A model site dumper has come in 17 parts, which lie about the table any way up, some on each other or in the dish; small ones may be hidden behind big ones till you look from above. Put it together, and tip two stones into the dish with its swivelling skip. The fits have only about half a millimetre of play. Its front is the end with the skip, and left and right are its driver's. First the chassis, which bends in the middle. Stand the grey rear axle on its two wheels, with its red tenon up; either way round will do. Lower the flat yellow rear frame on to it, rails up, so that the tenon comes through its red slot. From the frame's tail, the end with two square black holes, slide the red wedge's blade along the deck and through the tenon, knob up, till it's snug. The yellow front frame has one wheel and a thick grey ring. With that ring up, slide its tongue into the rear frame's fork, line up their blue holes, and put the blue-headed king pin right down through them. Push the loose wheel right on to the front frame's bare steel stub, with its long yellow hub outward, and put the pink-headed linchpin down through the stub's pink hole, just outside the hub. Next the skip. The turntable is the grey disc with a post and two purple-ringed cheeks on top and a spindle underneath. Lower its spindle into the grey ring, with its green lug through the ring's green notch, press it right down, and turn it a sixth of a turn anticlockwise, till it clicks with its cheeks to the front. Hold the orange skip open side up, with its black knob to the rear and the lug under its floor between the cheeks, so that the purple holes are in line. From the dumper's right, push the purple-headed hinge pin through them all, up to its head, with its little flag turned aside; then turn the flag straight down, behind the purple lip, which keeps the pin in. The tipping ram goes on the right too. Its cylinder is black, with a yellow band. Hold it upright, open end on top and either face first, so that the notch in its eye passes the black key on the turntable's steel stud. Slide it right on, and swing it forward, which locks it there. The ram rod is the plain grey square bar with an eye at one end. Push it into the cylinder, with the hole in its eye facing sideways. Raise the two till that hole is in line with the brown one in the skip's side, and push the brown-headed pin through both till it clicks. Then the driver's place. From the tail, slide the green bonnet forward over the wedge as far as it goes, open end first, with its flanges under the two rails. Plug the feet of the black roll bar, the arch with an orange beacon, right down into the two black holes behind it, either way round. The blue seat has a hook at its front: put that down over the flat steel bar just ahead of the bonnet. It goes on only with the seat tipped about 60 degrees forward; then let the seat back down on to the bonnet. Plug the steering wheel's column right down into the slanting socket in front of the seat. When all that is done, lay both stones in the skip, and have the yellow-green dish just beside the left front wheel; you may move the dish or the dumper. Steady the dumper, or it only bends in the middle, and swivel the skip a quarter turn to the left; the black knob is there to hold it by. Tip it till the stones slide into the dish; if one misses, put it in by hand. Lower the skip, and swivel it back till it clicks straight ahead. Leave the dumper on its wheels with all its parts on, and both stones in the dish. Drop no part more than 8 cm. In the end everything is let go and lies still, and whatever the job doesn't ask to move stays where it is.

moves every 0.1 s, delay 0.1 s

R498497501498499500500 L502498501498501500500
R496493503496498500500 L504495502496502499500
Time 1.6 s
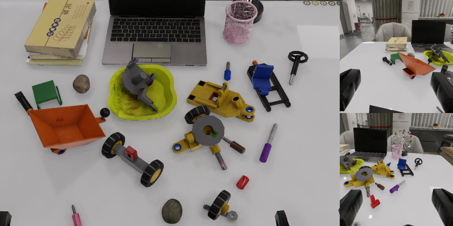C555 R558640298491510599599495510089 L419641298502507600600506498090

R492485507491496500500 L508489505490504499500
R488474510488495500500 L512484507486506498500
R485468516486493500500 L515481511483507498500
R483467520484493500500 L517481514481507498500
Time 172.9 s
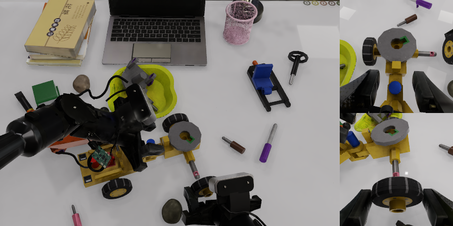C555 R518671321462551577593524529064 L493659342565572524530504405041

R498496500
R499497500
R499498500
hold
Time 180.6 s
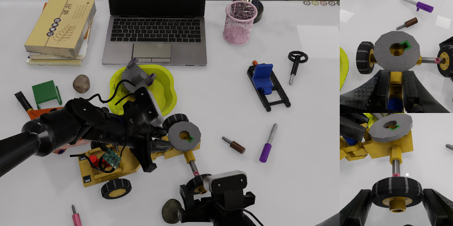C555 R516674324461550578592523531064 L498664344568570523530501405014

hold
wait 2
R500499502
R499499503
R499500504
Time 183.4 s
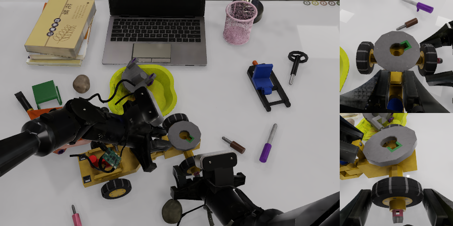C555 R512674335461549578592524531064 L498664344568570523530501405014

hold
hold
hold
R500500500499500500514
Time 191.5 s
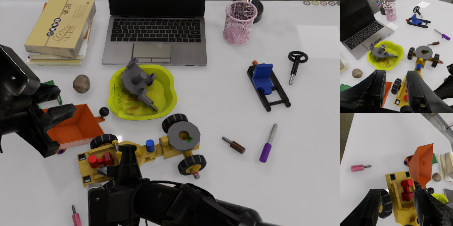C555 R468649312433562542493439579041 L458612333555557561565517426024

R486510492510484484500
R487510493510484484500
R488510493510484484500
R489509493510484484500
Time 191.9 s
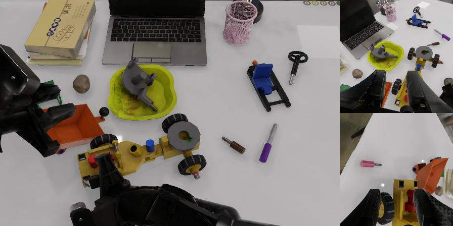C555 R464654310438569537468435568041 L458612333555557561565517426024

R490509493510484484500
R491509493511484484500
R492509493511484484500
R493509494511484483500
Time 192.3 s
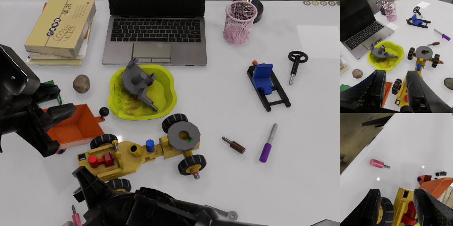C555 R461659307444576534444435552041 L458612333555557561565517426024

R494508494510484483500
R495508495510484483500
R496507495510484483500
R497507495511484483500
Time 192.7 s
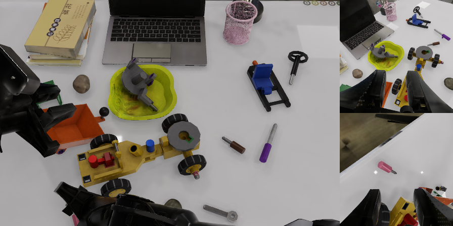C555 R458663305451581532426442533041 L458612333555557561565517426024

R498507496511484483500
R499506497511484482500
R500505498511484482500
R501504498511485482500
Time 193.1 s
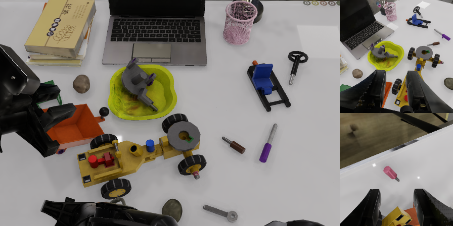C555 R455667303459585533413453512041 L458612333555557561565517426024

R502503498510485483500
R502503499510486483500
R503502499510486483500
R504501500510486482500
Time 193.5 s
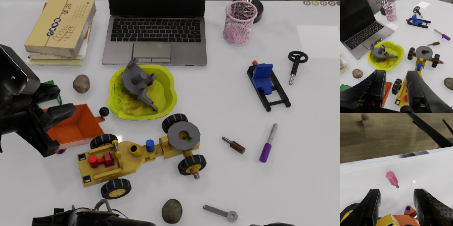C555 R454670302466587535406467491041 L458612333555557561565517426024

R505500501511487482500
R506500501511487482500
R506499502511488482500
R507498502510488483500
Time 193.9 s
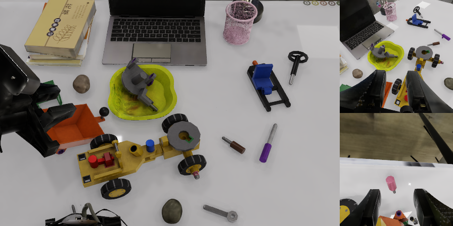C555 R452672301473588539405483473041 L458612333555557561565517426024

R508496503508491485500
R510494504507494488500
R510493504505497491500
R511492505504499493500
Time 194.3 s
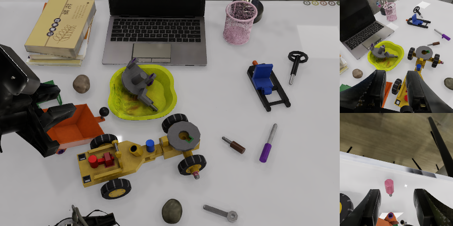C555 R451674300478588542408494462041 L458612333555557561565517426024

R511491505504501494500
R511491505503501495500
R511491505503501495500
R510492504502501496500
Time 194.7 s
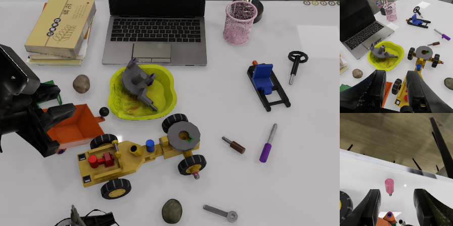C555 R452674301479588543408497460041 L458612333555557561565517426024

R507492503502501497500
R504493502
R502496501
hold
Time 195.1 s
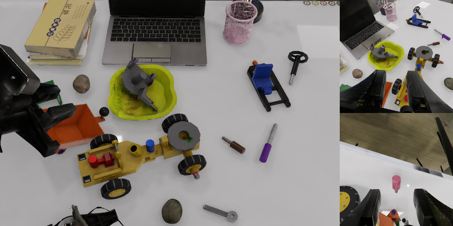C555 R454672301482588544408501461041 L458612333555557561565517426024

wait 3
R499505501
R499508503
R498515506501500501500
R497522509
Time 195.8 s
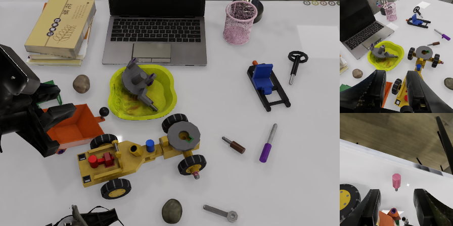C555 R453672302482587545408501461041 L458612333555557561565517426024

R496526509
R498526510
R500519508
R500513506
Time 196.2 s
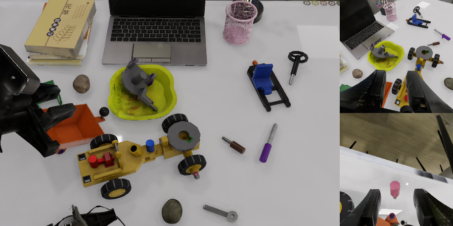C555 R452677304481587546408501460041 L458612333555557561565517426024

R500509504
R500508503
R500507503499501500460
R501506504499501500460
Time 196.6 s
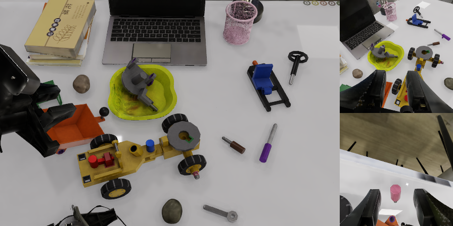C555 R452678304481587546408501460033 L458612333555557561565517426024

R501506503499501500475
R501505503499501500490
R501505503500501500490
R501505502500501500490
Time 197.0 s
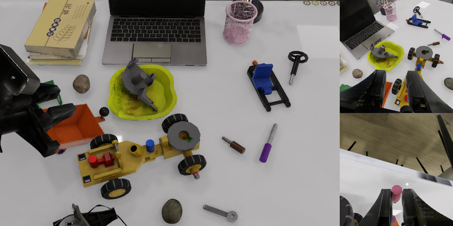C555 R452679305481587546408501460011 L458612333555557561565517426024

R501504501
R501504500
R502495500
R502486500
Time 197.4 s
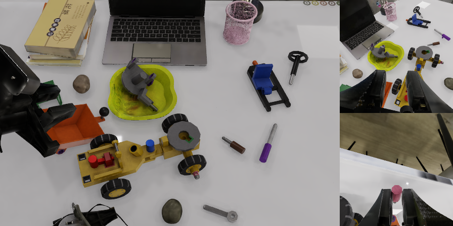C555 R452679305480587546408500461011 L458612333555557561565517426024

R502478500
R501471499
R500473498
R499478498
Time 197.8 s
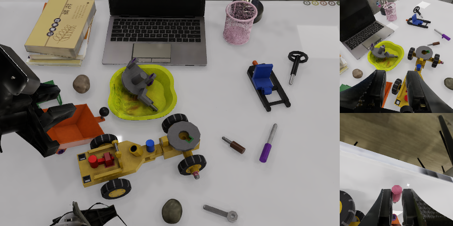C555 R452676305482587545408502461011 L458612333555557561565517426024

R499483499
R499486498
R499486498
R498486499
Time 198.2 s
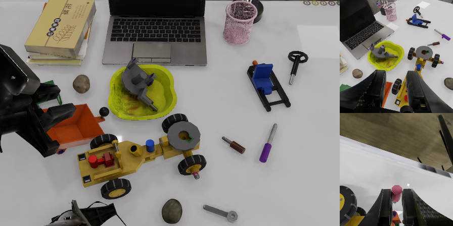C555 R452675305482587545408502461011 L458612333555557561565517426024

R498488499
R498493498
R499497498
hold
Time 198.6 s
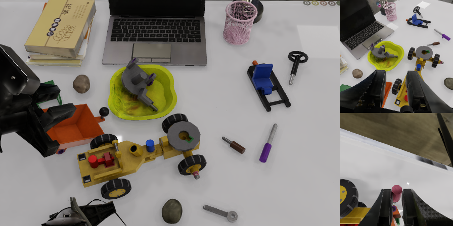C555 R452672305481587546408501461011 L458612333555557561565517426024

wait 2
R500500499498501501490
R501499498497503503490
R501498497494506507490
R503497496492510510490
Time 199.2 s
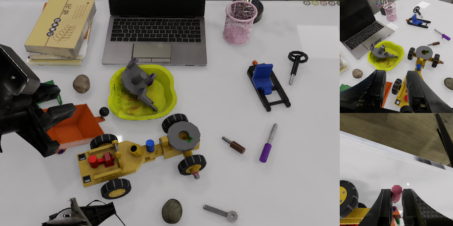C555 R452671305481587544407499462011 L458612333555557561565517426024

R504498496489513513490
R504499496488515515490
R503498496487516516490
R501497496487516516490
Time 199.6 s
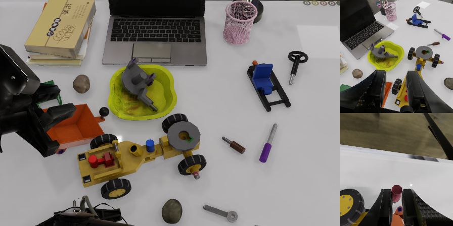C555 R454669303475589538404484476011 L458612333555557561565517426024

R501496497486517517490
R500495497486517517490
R500494498486517517490
R499493498487518517490
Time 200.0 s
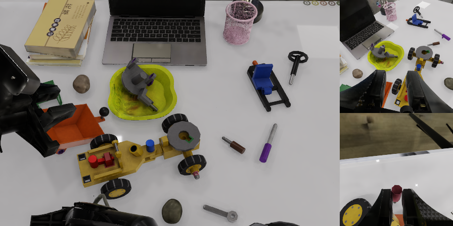C555 R455667302468589531406468495011 L458612333555557561565517426024

R499492499487518518490
R499492500487519518490
R498491501487519518490
R498490502486519518490
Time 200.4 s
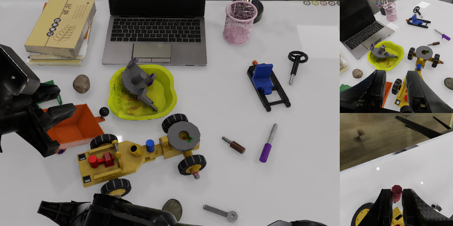C555 R456663301460587527412455517011 L458612333555557561565517426024

R498490503486519519490
R498489504487520519490
R498489505487521519490
R498488506487521519490
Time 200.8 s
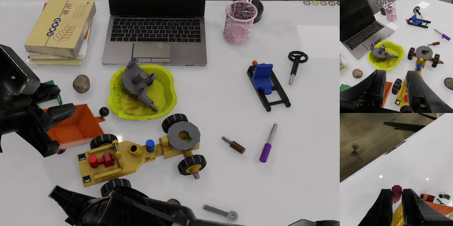C555 R458660301452584525425446538011 L458612333555557561565517426024

R499487508487521520490
R499486509487521520490
R500487510488521520490
R500487512488521520490
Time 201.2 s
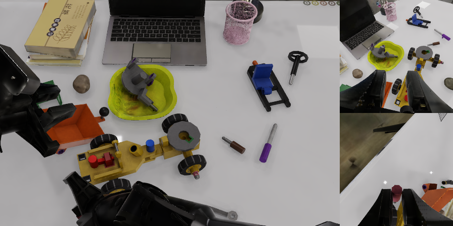C555 R460656302445579525443442558011 L458612333555557561565517426024

R501489513488522520490
R502490515488523520490
R504491517489523520490
R505492519489523520490
